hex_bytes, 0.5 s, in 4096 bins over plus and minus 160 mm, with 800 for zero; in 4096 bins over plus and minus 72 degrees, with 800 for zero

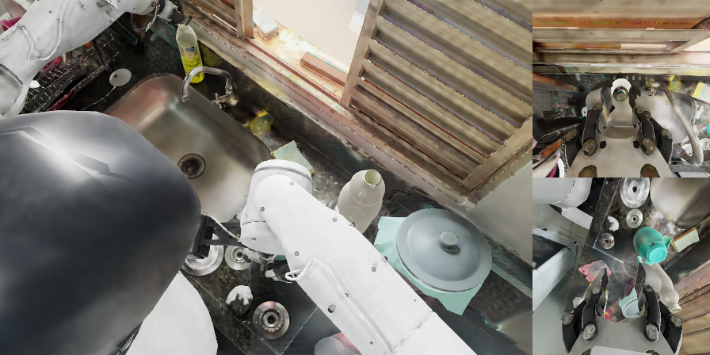R -16 720 174, -14 99 2, 14 0 99, 48. L -209 796 780, 35 82 45, 79 0 -62, 26. Camera 1179, 0 92 40, 100 0 0

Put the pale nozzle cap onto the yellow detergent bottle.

80080080080080080098D7C37FB85D800800800FFF
